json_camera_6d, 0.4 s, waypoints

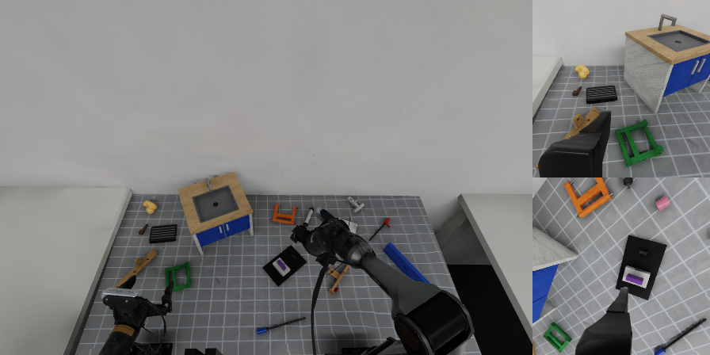R 125 214 841, -16 39 91, 75 64 -14, 77. L -309 286 754, 11 -47 88, 99 11 -6, 100. Camera 965, 0 -63 -78
{"right": {"position": [0.125, 0.214, 0.841], "rotation": [0.637, -0.664, 0.391, 0.755, 0.640, -0.143], "gripper": 0.077}, "left": {"position": [-0.309, 0.286, 0.754], "rotation": [0.067, -0.875, -0.480, 0.992, 0.110, -0.061], "gripper": 0.100}}

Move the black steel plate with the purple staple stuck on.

{"right": {"position": [0.050, 0.277, 0.931], "rotation": [0.771, -0.495, 0.401, 0.637, 0.609, -0.473], "gripper": 0.077}, "left": {"position": [-0.309, 0.286, 0.754], "rotation": [0.067, -0.875, -0.480, 0.992, 0.110, -0.061], "gripper": 0.100}}
